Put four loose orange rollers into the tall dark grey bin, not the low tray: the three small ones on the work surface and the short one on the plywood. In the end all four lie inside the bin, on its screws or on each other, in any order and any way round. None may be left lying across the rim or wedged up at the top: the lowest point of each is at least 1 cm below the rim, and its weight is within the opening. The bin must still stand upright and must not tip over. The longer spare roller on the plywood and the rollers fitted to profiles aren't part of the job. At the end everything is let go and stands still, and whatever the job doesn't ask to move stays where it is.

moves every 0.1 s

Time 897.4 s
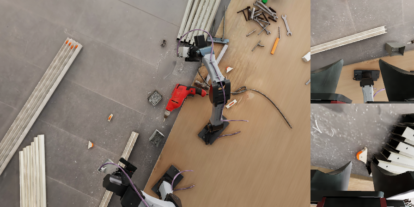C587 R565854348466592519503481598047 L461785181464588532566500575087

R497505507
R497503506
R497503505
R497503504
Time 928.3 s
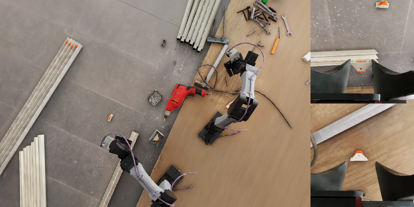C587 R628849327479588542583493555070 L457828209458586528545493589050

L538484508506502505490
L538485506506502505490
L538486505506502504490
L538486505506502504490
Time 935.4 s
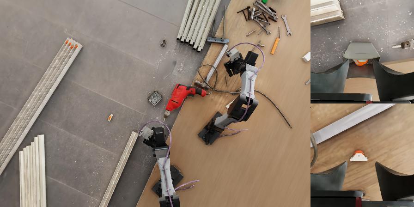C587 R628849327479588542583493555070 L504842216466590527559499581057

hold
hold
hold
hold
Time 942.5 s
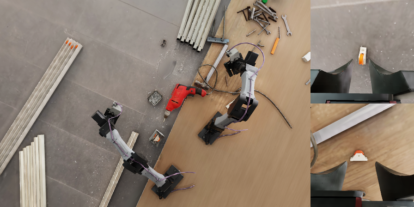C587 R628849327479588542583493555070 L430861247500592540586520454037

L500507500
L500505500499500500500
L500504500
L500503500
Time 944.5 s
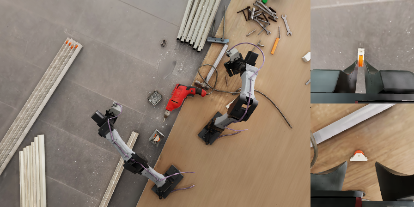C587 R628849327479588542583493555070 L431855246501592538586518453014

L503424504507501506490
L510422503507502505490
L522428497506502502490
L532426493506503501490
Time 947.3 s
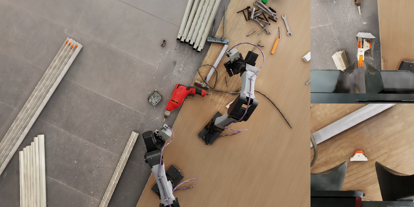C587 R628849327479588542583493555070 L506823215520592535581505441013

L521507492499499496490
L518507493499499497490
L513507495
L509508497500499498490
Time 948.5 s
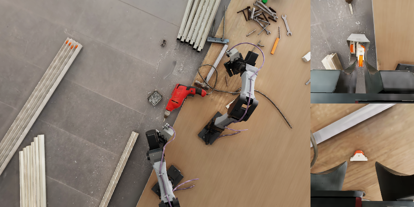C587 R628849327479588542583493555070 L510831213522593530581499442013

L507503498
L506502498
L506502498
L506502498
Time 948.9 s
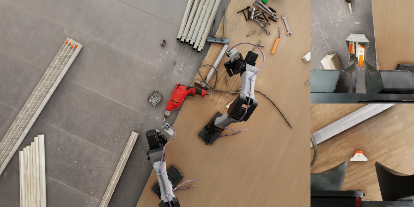C587 R628849327479588542583493555070 L511832213523593530581499442013

L506501498
L504499499
L502497500
L501497500
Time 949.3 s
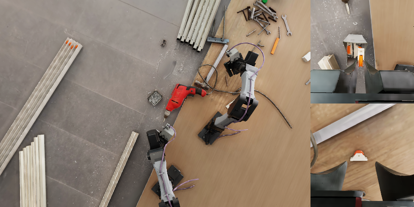C587 R628849327479588542583493555070 L512832212524593529581497442013

L500496500
L500497500
hold
hold
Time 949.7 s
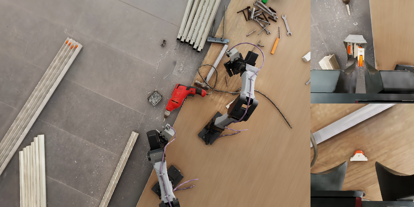C587 R628849327479588542583493555070 L512832212524592530581498442013

hold
L500503499499502500490
L499506499498503501490
L499509499497505501490
L499511498496505500490
L499514498494504500490
L499515497494503500490
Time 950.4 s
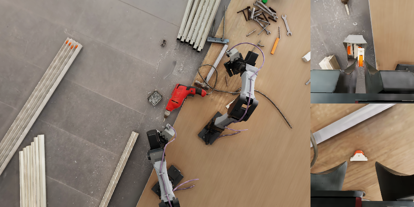C587 R628849327479588542583493555070 L512833212524593529580498440013

L499515497494503499490
L499515497494502499490
L499514498494502499490
L500511497495500499490
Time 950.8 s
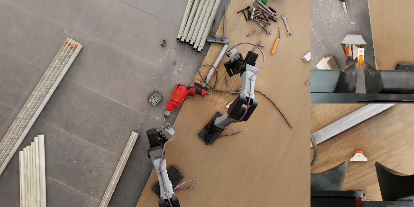C587 R628849327479588542583493555070 L512835212525593526580495440013

L500509497495499499490
L500508497496499499514
L500507498496499499511
L500507498496499499509
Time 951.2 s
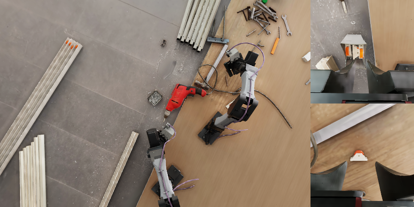C587 R628849327479588542583493555070 L512835212525593525580495440024

L500507498496499499500
L500507498496500499500
L500506498497500500500
L500503498
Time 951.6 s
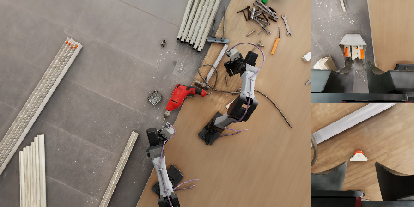C587 R628849327479588542583493555070 L512837212526594523580493440024

L499501499
L499501499
hold
hold
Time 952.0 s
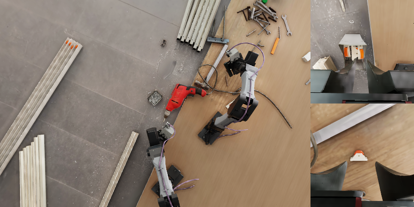C587 R628849327479588542583493555070 L512837212526594523580492440024

hold
R500506499499501501500 L499486500506500502500
R501512499497502501500 L499473501512500503500
R500518497495502502500 L499460501517500505500
R500523496494503503500 L500453500520500505500
R500522496494502502500 L498462493514500504500
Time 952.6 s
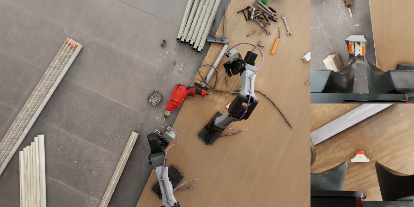C587 R627853326478589539583497555070 L512827211522590537580504440024

R500520496495502502500 L495471487508499502500
R501516497496502501500 L490482480503493501500
R501514497496502501500 L486486476503487501500
R501511497497501501500 L484489471504483501500
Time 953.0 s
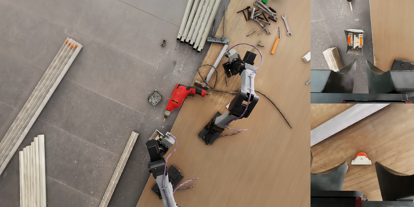C587 R627856325477590536584499555070 L510822204520590540584505446024

R501510498 L484494465502480500500
R501508499 L483496463500479500540
R501507499 L483497464499479500540
R501507499 L483497464500479500540
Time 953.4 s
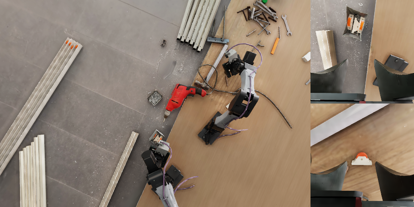C587 R627857325477590536584500555070 L506821192512590542594503465067

R501506499 L483497464500479500525
R501506499 L484496464500479500517
R501505499 L485496465500480500500
R501503499 L485497465500481500500
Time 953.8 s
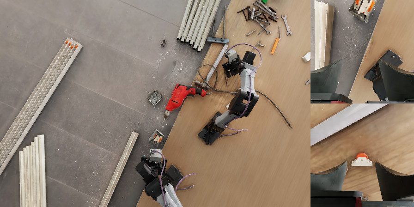C587 R627858325476591535584501555070 L501820180504591541599501489087

R501502499 L486497467501482501500
L491498479502490501500
L493497483502493501500
L494498483502493500500
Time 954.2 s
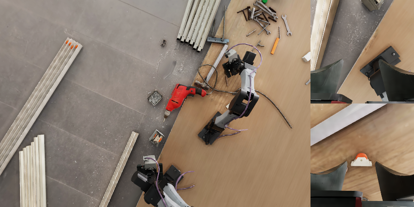C587 R627858325476591535584501554070 L497820171498592540600499507087

L494497485502494501500
L494496488503495502500
L495496490503497502500
L496496491503497502500
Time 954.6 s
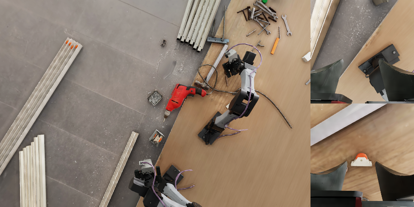C587 R627858325476591535584501554070 L496820166496592539599498516087

L496495494503499503500
L496495495503499503500
L496495495503498503500
L496494496503498503500
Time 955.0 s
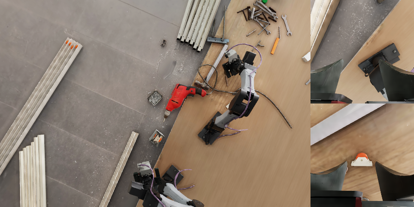C587 R627858325477591535584501554070 L495820163495592539598497520087

L497494497503499503500
L497494497503499503500
L497494499503500503500
L497494501503501504500
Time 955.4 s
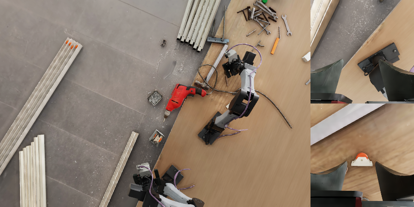C587 R627858325477591535584501554070 L495820161494592539597497522087

L497494502503502504500
L497494502503501504500
L498494502503501503500
L498494502503501503500
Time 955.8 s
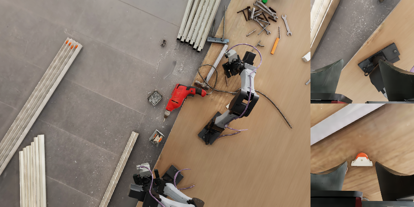C587 R627858325477591535584501554070 L494820162494592539598497522087

L498494502502501503500
L498495502501501503500
L498496501
L499498501
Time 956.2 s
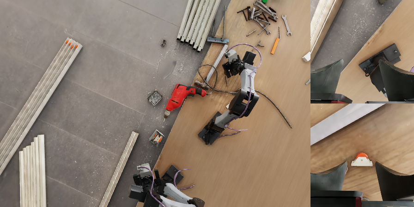C587 R627858325477591535584501554070 L494819162492591541598499521087

hold
hold
hold
R500499500500500500466
R500499500500500500466
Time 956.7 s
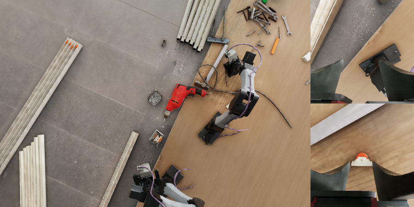C587 R627858325477591535584501554052 L494819162492591541598499521087

R500500500500500500481
R500500500500500500488
R500500500500500500488
R500500500500500500488
R501487503504500499490
R503474506507500497490
R503462509510500496490
R504450511514500494490
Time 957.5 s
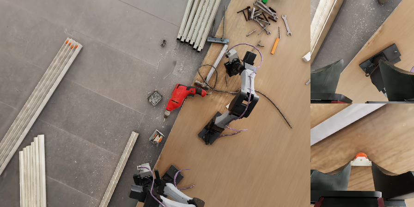C587 R628855326478590538584498554049 L494819162492591541598499521087

R503441508512500495490
R500439505508499497490
R496431501506498499490
R495418504508497498490
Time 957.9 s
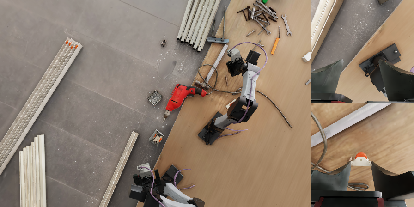C587 R627842323478590537584498554049 L494819162492591541598499521087

R487417499509496498490
R481423495511495498490
R473446486509495499490
R466464483508494499490
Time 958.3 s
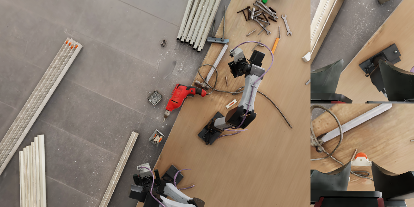C587 R623824319479589541583494555049 L494819162492591541598499521087

R461478478506494500490
R460487472503495501490
R462489472503496502490
R463488473504497501490
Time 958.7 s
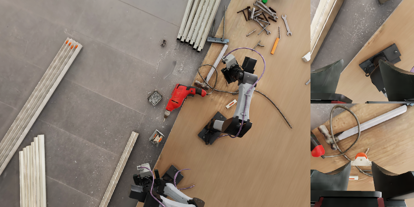C587 R611822310475588540580495560049 L494819162492591541598499521087

R464488473504497501490
R464489473504497501490
R466490472503498501490
R466491472503498501490
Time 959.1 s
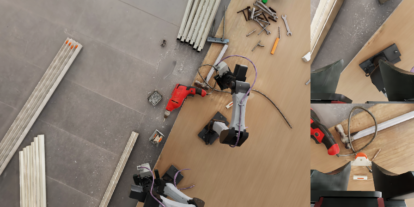C587 R600821301473587540578495563049 L494819162492591540598499521087

R466492471503498501490
R467493470503499501490
R468493470502499501490
R468493470502499502490
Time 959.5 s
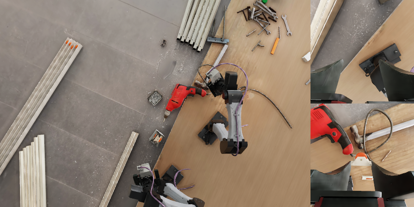C587 R589820292470586541575495565049 L494819162492591540598499521087

R469494469
R469495468501500502490
R470496468501501502490
R471496468500501502490
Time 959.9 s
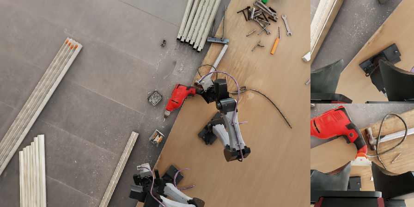C587 R578820282467586540572496569049 L494819162492591540598499521087

R472497468500501503490
R473497468500502503490
R474497468500502503490
R474496470500503503490
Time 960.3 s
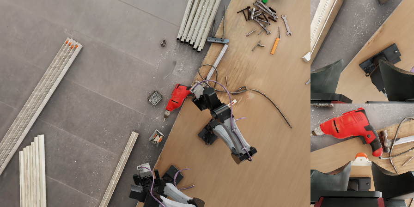C587 R567819272463585538569498572049 L494819162492591540598499521087

R475497471499504503490
R475498471499504503490
R475497472499504504490
R475496473499504504490
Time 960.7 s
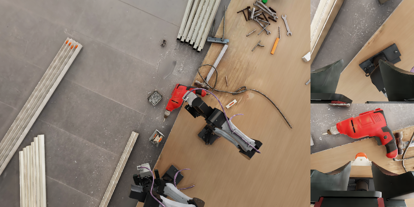C587 R558820261460585534566502575049 L494819162492591540598499521087

R474496474499505504490
R473496475499505504490
R471494476500504504490
R469492477500504505490
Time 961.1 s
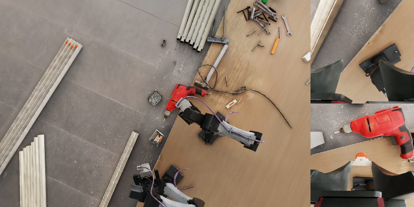C587 R549822251461587530565504576049 L494819162492591540598499521087

R467488478501504506490
R465484478501504507490
R464482477501503508490
R463483476500502508490
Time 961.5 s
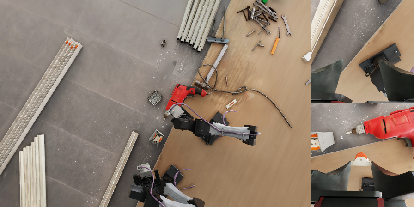C587 R540823242461588527564505577049 L494819162492591540598499521087

R463484476500502507490
R463484475500502507490
R463484474500501507490
R463483474500501508490
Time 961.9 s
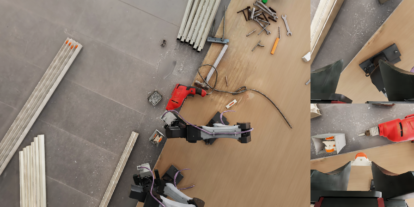C587 R529823234460588525563506577049 L494819162492591540598499521087

R462483473500500507490
R462484472500500507490
R462485472500500507490
R462485471500500507490
